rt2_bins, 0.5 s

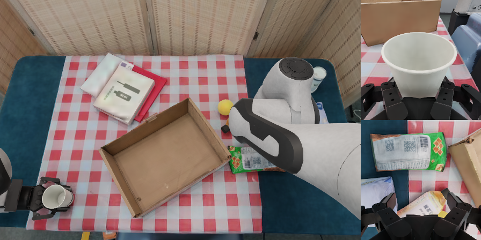R 516 -263 135, 1 0 -100, -3 100 0, 85. L 293 366 18, 3 -90 -43, -100 -3 0, 55. Camera 217 -30 869, 40 1 -92, 1 -100 -1

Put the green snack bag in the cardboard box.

0 127 128 86 128 129 128 105 128 128 128 128 128 128 15
